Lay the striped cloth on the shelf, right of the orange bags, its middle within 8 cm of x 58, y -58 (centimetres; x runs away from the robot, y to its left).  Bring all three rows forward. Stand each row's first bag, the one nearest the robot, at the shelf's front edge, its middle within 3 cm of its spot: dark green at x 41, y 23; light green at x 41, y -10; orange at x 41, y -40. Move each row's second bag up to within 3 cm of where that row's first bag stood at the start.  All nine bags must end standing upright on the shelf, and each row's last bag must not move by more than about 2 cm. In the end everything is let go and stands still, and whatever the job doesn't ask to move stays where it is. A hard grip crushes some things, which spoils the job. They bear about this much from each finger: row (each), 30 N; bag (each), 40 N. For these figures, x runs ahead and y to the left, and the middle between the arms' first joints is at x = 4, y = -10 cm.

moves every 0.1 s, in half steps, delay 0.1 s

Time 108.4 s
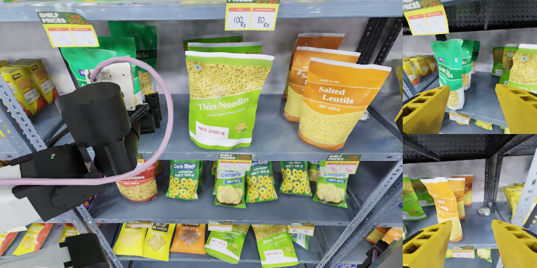C538 R621558351499501600600503501066 L464550352480500598598499520075

hold
hold
hold
hold
hold
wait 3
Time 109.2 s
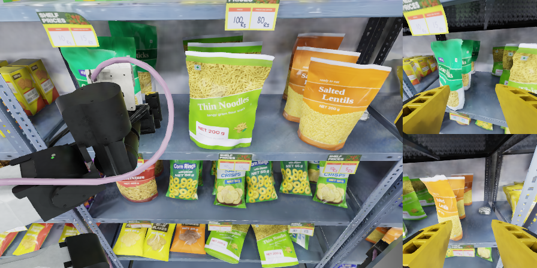C538 R621558351499501600600503501066 L464550352480500598598499520075

hold
hold
hold
hold
hold
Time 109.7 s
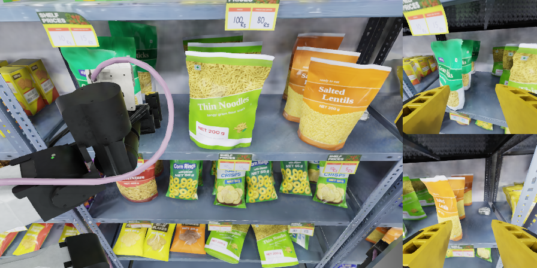C538 R621558351499501600600502501066 L464550352480500598598499520075

hold
hold
hold
hold
hold
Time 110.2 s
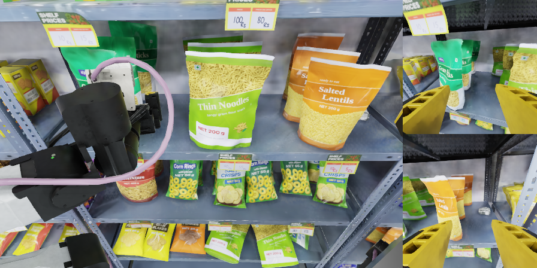C538 R621558351499501600600502501066 L464550352480500598598499520075

done
